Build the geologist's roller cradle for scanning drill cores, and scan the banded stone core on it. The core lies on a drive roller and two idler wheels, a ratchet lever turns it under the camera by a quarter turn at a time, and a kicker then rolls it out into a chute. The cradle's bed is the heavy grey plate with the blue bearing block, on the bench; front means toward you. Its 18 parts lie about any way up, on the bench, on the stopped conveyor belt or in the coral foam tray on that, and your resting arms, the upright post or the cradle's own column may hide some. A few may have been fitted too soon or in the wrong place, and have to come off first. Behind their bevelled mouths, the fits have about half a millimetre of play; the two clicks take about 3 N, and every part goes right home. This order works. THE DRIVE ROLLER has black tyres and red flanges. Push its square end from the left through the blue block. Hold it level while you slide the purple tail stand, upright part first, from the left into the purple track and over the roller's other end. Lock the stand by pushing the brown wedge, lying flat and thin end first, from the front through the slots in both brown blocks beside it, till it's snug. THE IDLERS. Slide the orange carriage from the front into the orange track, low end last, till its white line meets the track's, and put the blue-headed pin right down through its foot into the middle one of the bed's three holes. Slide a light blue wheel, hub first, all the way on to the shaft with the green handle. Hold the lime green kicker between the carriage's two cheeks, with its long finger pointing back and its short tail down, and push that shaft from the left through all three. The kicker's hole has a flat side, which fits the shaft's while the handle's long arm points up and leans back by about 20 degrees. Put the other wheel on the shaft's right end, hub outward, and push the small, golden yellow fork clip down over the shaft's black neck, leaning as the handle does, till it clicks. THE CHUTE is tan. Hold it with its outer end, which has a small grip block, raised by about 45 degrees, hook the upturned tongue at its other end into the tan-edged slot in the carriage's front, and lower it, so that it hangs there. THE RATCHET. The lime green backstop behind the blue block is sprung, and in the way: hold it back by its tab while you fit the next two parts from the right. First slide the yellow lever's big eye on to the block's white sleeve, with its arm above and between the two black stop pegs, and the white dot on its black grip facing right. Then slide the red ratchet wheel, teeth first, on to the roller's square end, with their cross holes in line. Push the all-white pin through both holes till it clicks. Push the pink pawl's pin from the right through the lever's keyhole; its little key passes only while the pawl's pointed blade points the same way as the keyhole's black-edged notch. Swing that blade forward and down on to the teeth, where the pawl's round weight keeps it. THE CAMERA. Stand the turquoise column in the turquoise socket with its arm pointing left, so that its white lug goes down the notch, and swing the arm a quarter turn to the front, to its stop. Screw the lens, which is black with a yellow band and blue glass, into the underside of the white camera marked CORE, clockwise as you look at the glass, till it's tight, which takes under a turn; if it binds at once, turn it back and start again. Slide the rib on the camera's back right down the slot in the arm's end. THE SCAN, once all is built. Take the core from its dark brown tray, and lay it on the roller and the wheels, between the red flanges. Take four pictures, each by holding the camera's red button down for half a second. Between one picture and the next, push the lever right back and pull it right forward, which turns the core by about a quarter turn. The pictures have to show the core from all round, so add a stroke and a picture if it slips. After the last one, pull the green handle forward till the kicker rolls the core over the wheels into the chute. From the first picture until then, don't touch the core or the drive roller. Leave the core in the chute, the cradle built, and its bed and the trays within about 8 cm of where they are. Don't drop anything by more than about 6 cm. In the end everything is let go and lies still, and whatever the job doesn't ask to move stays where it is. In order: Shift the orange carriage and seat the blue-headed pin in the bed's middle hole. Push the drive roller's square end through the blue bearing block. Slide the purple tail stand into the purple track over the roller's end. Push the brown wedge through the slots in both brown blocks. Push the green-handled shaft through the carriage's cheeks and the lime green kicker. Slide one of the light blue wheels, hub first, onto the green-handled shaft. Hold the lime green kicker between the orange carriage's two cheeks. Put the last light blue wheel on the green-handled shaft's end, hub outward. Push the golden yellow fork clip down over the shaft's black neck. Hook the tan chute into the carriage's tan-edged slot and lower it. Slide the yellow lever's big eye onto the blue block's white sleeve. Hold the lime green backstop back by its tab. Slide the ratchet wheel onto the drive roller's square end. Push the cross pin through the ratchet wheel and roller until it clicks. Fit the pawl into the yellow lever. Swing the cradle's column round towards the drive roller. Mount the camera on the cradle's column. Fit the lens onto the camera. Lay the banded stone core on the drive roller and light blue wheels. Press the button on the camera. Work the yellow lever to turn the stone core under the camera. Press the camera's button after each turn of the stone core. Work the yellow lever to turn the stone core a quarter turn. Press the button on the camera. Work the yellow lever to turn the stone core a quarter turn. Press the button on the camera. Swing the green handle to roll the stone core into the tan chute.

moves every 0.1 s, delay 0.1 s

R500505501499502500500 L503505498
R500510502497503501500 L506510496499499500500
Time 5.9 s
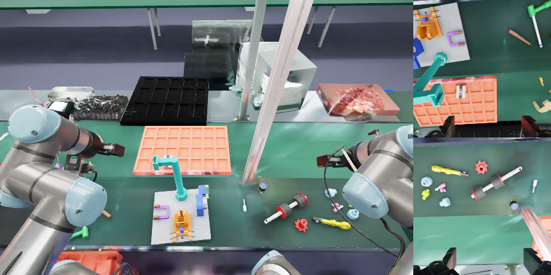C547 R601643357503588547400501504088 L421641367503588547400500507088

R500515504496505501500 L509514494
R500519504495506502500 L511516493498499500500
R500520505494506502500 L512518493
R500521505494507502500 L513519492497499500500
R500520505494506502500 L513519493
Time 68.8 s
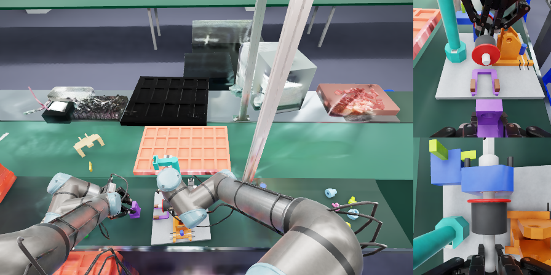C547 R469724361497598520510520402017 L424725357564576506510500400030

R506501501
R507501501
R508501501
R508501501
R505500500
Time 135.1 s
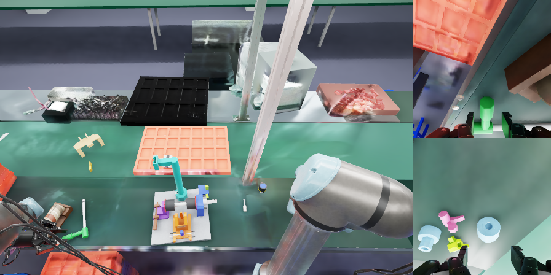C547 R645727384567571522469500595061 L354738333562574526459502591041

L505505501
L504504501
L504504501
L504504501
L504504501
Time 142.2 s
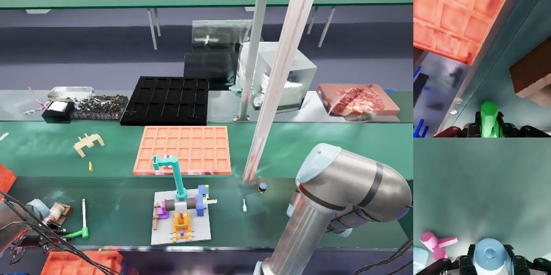C547 R651741386567571522469499595041 L357741334562575525459503591020

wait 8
R500494500 L500496500
R500488500 L500492500
R500482500 L500487500
R500478500 L499483500
R500481500 L499486501
R495483498498497501490 L501485501501501501490
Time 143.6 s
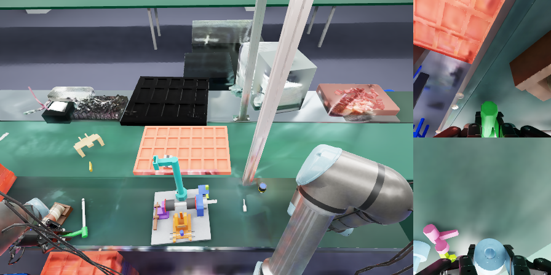C547 R651737386567571522469499595041 L357739334562574525459503591020

R490485497495495502490 L503484501
R486485495493493503490 L505483502503502502490
R483485495492491504490 L506482502503502502490
R485488496493493503490 L506485501503502501490
R483490495493491504490 L508485502503503502490
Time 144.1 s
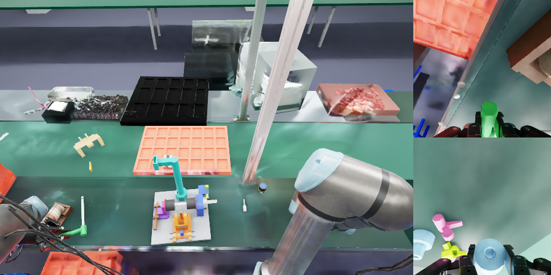C547 R648732385564573522463504593041 L359734334561575526460501592020

R481492495492490504490 L511485502504504503490
R479493494491489505490 L514484502505505504490
R478494494491489505490 L514484502505505504490
R477494493491488505490 L516486503506506505490
R477494493491488505490 L518488503507506505490
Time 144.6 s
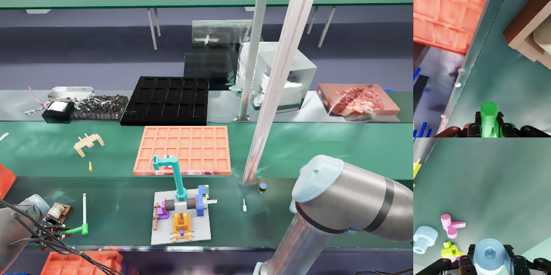C547 R643730383559578522454510588041 L362730335560576526464496593020

R477495493491487505490 L520489504507507505490
R477495493491487505490 L522490504508507506490
R482496495493490504490 L517492503506506505490
R482496495493490504490 L517493503506506505490
R481496494493490504490 L518493503506506505490
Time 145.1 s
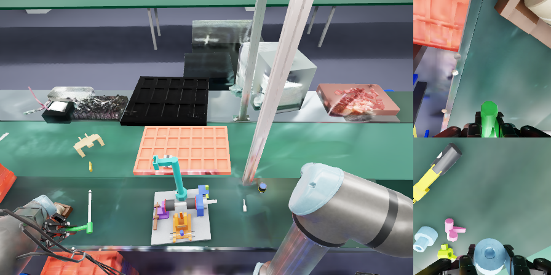C547 R637729381553582521443515581041 L368727336557577527471488595020

R479495494492488505490 L520493504507507505490
R478495493492487505490 L521492504507507506490
R477495493492487506490 L522492504508508506490
R477495493492486506490 L523492504508508507490
R476494493492486506490 L523492504508508507490
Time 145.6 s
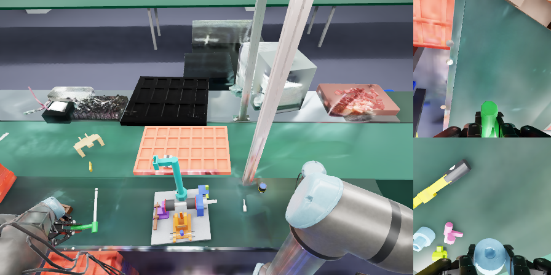C547 R630727379545587520432519570041 L375725337554579529480479596020

R476494493493486506490 L523492504508508507490
R476494493493486505490 L523492504507508507490
R476495493493486505490 L523492503507508507490
R476495493493485505490 L523491503507509506490
R476495493494485506490 L522491503507509506490
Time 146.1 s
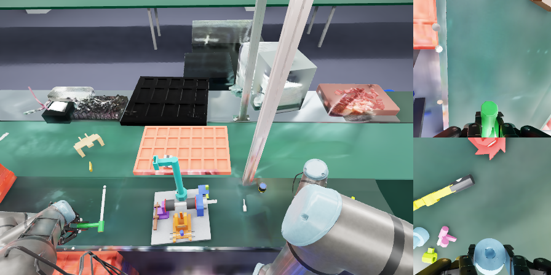C547 R623726376537591520421520558041 L381722338551581530490471595020

R476495493494485506490 L522492503507509506490
R476495492494485506490 L522492504507508507490
R477495492494485506490 L523492504507508507490
R477495492494485506490 L523492504507508507490
R477494492495485506490 L523492504507508507490
